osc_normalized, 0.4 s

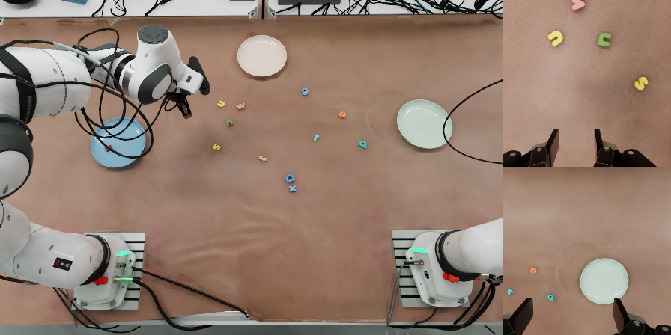R 597 -487 413, -2 -1 -100, -4 -100 1, 89. L 471 278 125, 0 -1 -100, -92 -40 1, 43. Camera -36 52 1027, 32 1 -95, -1 -100 -1

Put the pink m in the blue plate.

[0.000, 0.000, 0.000, 0.000, 0.000, 0.000, -1.00, 0.218, -0.629, -0.029, -0.001, -0.002, 0.006, 0.03]
